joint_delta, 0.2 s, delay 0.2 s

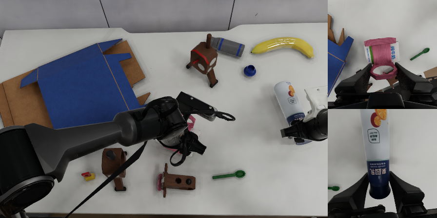R joints -14 94 -34 21 24 -41, 263 -334 56, 19 11 -98, 18 -98 -8, 49. L joints -57 110 -73 10 51 -35, 229 -4 105, 14 -4 -99, -48 -88 -3, 60. Camera -11 -21 851, 40 5 -92, 1 -100 -5

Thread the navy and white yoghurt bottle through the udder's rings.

R500483496497515506458 L533481495447479751459
